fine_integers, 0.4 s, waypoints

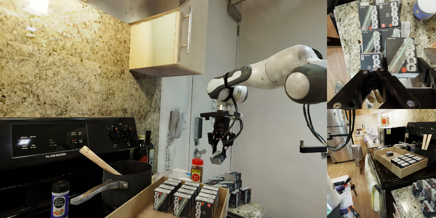R 518 -406 136, -1 30 -95, 91 -39 -13, 48. Camera 330 532 325, 46 -89 0, -89 -46 5
51758,-40608,13639,-24105,-15614,-2247,4835

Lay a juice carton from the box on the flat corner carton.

51892,-42233,11911,-23106,-15496,-2813,3629
